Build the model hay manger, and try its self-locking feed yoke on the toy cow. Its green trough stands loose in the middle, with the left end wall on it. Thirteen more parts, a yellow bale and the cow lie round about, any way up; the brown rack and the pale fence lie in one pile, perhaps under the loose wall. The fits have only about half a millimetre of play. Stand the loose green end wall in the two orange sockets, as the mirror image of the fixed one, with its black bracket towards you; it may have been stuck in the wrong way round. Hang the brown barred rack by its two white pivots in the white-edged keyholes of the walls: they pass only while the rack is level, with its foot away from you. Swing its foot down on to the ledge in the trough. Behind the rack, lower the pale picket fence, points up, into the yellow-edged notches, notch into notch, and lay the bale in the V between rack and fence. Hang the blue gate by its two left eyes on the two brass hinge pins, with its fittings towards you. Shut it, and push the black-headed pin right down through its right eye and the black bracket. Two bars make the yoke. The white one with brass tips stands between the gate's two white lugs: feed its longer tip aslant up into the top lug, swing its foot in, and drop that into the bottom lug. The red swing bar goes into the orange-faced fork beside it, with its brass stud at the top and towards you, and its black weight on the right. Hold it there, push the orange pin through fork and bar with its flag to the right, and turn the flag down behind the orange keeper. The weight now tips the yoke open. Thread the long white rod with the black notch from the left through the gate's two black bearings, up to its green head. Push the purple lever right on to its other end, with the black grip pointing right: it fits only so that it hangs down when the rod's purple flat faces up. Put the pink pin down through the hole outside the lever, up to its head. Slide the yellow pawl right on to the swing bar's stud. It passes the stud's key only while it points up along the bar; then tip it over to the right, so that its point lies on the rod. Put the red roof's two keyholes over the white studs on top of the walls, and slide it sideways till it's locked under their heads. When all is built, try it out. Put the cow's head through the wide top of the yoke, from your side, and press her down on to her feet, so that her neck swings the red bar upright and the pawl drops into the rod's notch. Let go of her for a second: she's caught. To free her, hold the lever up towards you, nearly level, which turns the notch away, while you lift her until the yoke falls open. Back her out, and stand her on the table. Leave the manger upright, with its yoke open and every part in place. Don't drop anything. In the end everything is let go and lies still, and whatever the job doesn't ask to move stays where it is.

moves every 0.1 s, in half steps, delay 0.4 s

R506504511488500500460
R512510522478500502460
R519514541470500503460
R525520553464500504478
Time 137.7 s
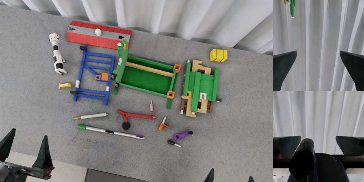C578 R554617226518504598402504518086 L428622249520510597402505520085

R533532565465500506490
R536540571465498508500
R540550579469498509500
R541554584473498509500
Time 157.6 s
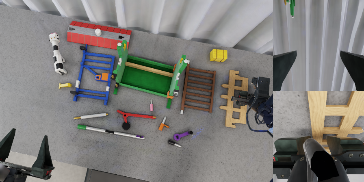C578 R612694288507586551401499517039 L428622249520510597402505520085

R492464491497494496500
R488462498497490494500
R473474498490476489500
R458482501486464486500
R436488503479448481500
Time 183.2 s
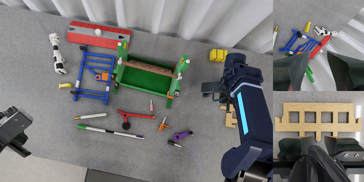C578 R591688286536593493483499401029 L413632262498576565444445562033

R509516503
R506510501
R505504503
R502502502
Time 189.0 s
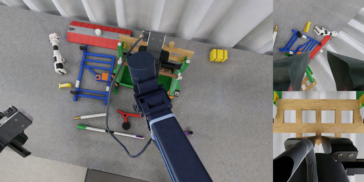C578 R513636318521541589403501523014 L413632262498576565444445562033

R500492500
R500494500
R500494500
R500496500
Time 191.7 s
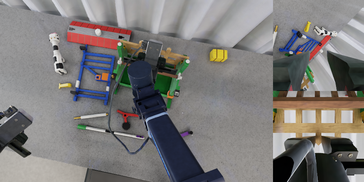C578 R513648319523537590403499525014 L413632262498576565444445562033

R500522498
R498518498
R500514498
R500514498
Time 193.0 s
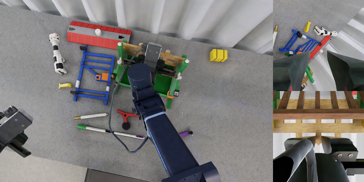C578 R512652319523537590403499525014 L413632262498576565444445562033

R500502498498500498517
R500502498498500500517
R500500500500500500513
R502496502
R500494502
R500496502
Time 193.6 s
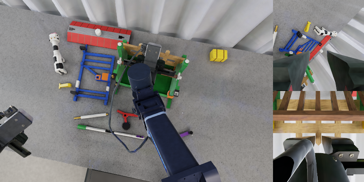C578 R512653319522539589403500524029 L413632262498576565444445562033

hold
hold
hold
hold
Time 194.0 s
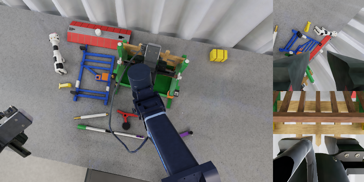C578 R512653319522538590403500524029 L413632262498576565444445562033

hold
R498482488500500500523
R496468478498500500523
R505454481498500498512
R510452488496500499500
R530458495487498496500
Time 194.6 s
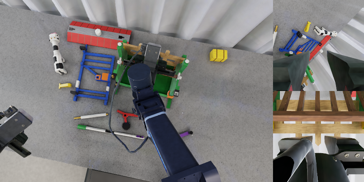C578 R512653318522538590403500524040 L413632262498576565444445562033

R545458503483496495500
R566462517483496495500
R573472526481494495500
R583496535481492497500
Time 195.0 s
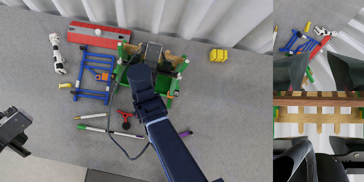C578 R513644316522541589403502523052 L413632262498576565444445562033

R590512542482490499500
R594538541482492499500
R595546535482492501500
R588556528484492503500
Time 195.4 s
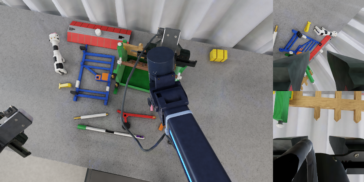C578 R528636322521547585402505521052 L413632262498576565444445562033

R587562524486492502500
R582572519486492502500
R579576513488492504500
R576578507490492504500
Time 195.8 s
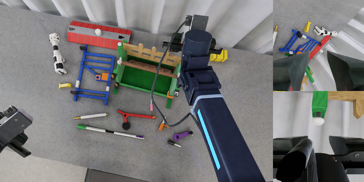C578 R547643330519555581402507518052 L413632262498576565444445562033

R574580504491492506500
R571582500491492506500
R570584494491492506500
R565580489493494505500
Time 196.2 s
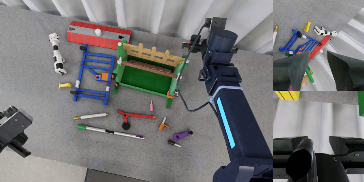C578 R564657332516561577401506515052 L413632262498576565444445562033

R559574488495494507500
R547560488497494507500
R539548489497494505500
R519526495
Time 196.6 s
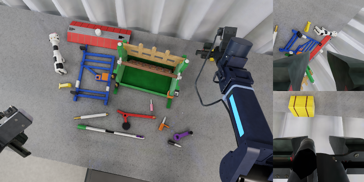C578 R579673332512566574401504513052 L413632262498576565444445562033

R502512498
R494504499
R492504499
R494504499
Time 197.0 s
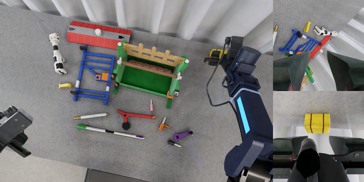C578 R588682329510567573401502512052 L413632262498576565444445562033

R494504499
R496504499
R498504498
R498504498
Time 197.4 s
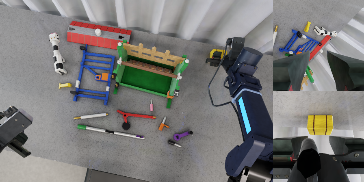C578 R588682330509567573401502511052 L413632262498576565444445562033

hold
hold
hold
hold
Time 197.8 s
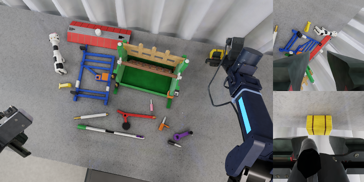C578 R587682329508568573401501510052 L413632262498576565444445562033

hold
R500500500500500500534
R500500500500500500534
R502510502500496500520
R503520504500494500500
R500526502
R502524500
R504520501
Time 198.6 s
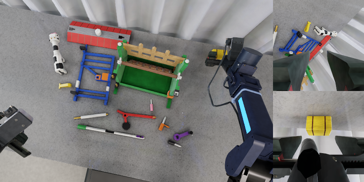C578 R587682330508567573400501509085 L413632262498576565444445562033

R505518503
R507512503
R507504503
R507498503
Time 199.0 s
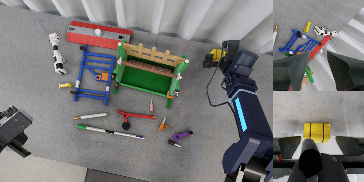C578 R586688329505568573400501507085 L413632262498576565444445562033

R505494503
R505496503
R505496503
R504496501
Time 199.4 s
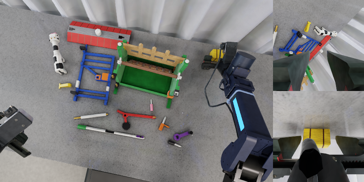C578 R586691329505568573400501507085 L413632262498576565444445562033

R504498501
R504498501
R502496502
hold
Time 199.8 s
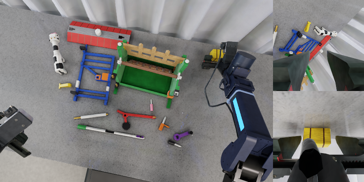C578 R586691330506568573400501507085 L413632262498576565444445562033

hold
R500500500500500500460
R500500500500500500460
R500500500500500500460
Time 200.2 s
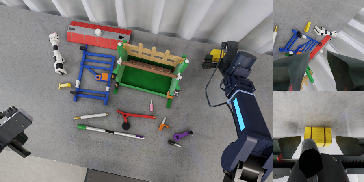C578 R587690330506568573400501507085 L413632262498576565444445562033

R500500500500500500460
R500500500500500500460
R500500500500500500460
R500488500
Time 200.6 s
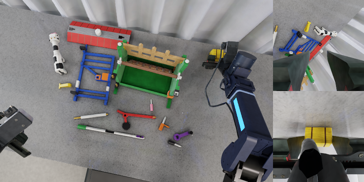C578 R587690330506568573400501507062 L413632262498576565444445562033

R500476500
R496452499
R492428503
R476400504502502502490
R459390499498506502490
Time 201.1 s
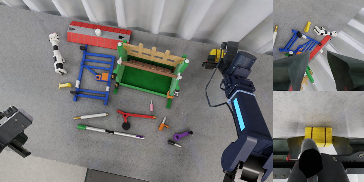C578 R586690329505569572400500507062 L413632262498576565444445562033

R440388492495506505490
R431390485495506505490
R433396475492508503490
R436400470494510501490
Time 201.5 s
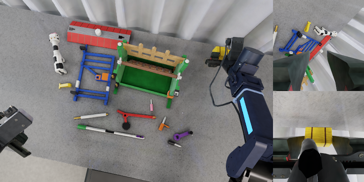C578 R584676328506570572400500509062 L413632262498576565444445562033

R434404467496510499490
R431406465497510496490
R423410466499508494490
R419414467501508492490
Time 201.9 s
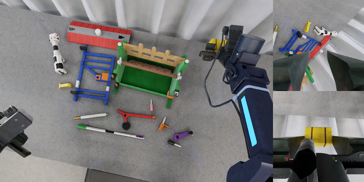C578 R570656325507573568401499511062 L413632262498576565444445562033

R411428466503508491490
R403442466505508493490
R397458467508508497490
R395466469508510499490
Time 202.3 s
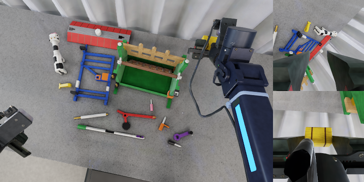C578 R555641318511574567401503513062 L413632262498576565444445562033

R394480473510512500490
R394492475511512502490
R407514489509512507490
R421528501510514509490
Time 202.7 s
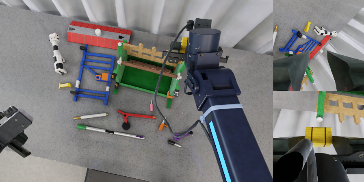C578 R534634312515573567401506515062 L413632262498576565444445562033

R443550514505514507490
R457560519501514506490
R469554519503512506490
R474550516503510506490
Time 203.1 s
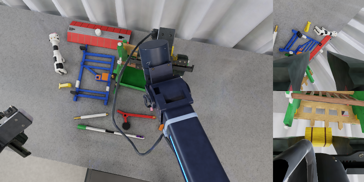C578 R513638308515571569402503519062 L413632262498576565444445562033

R487544516505508503490
R496540515504506501490
R502518510506504499490
R505500505506504499490
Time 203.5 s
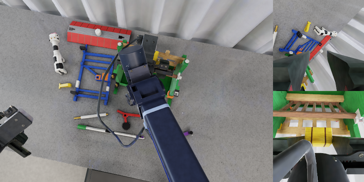C578 R506651311516573567403500523062 L413632262498576565444445562033

R505492503
R505490503
R505488503
R505488503
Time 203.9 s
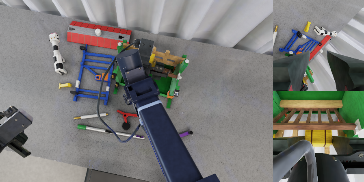C578 R504658312516572567403499524062 L413632262498576565444445562033

R503490504
R501490504
R500492502
R500496500
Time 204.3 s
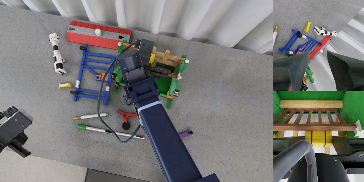C578 R505658312517572568403499525062 L413632262498576565444445562033

hold
hold
hold
R502508502
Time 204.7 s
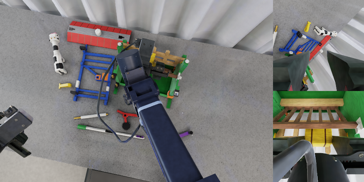C578 R505657312517571568403499525062 L413632262498576565444445562033

R503514504
R503514504500500498490
R503520504
R503522504
R503522504497498496490
R503520504
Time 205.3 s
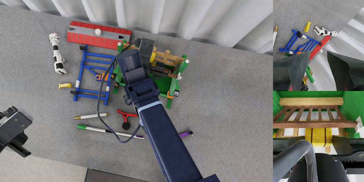C578 R505657313517570569403498526062 L413632262498576565444445562033

R504520501
R504516501
R504512501
R502512500
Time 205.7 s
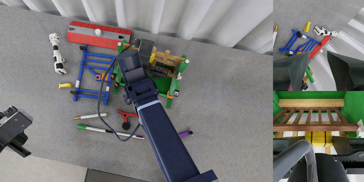C578 R505659313518571569403499525062 L413632262498576565444445562033

R502510500
R502510500
R502508500
R502504500
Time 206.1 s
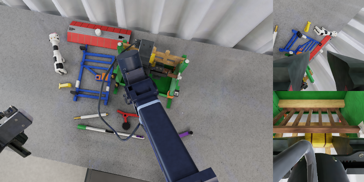C578 R505660313518571569403499525062 L413632262498576565444445562033

hold
hold
hold
R500502500500500500517
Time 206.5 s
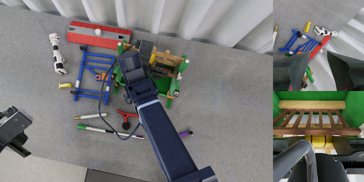C578 R505661313518571568403500525062 L413632262498576565444445562033

R500502500500500500517
R500500500500500500514
hold
hold
hold
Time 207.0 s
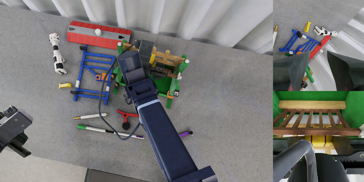C578 R505661314518571569403500525076 L413632262498576565444445562033

R500482498 L508516521499494494492
R500462498 L513532542496488487492
R503452495 L520548559494478479495
R507450495 L526554569496472474500
R520462485501504504500 L530562572497470472500
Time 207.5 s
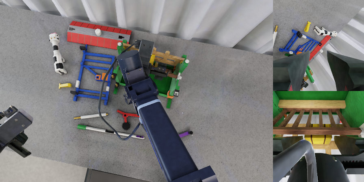C578 R506661313518571568403501525077 L414633263499576565443446562031

R530472475499506504500 L530566572497468472500
R549468455499510508500 L530568570495468472500
R561460441500512512500 L532570570495466472500
R569456430503514516500 L534572567493466473500
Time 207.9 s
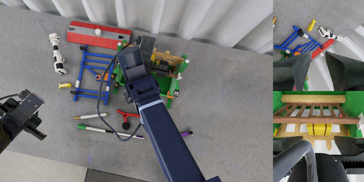C578 R507653312519571568403501526077 L419646273501581559428460556026

R570460423505514515500 L534572567494466475500
R569466417505514515500 L531574566494466477500
R569468415505516515500 L531576564492468477500
R569470417503516516500 L528574556492470479500
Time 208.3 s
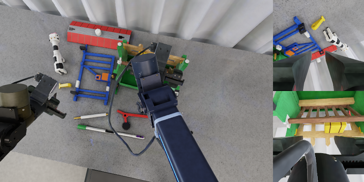C578 R519648301521573565406497533077 L425661285504584555412477542026

R569472417502514514500 L524572547493472481500
R573474415502514514500 L520564533493476485500
R573474413504514513500 L516554526494480489500
R571474413504514513500 L511532514497488494500
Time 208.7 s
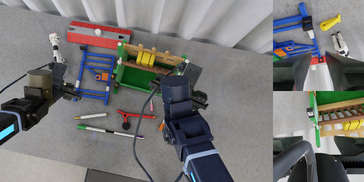C578 R534643284522574563410490542077 L431676297506586551403492525026

R568474411504514513500 L503514506
R566476410502512512500 L498504502
R565478406502512512500 L498504502
R557482403504510512500 L498504502
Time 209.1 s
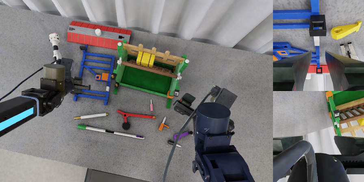C578 R550638266523575562416483551077 L434686302507587548401500513026

R548484403506510511500 L498504502
R532490413506510509500
R524494423506508509500
R508498454505502505500
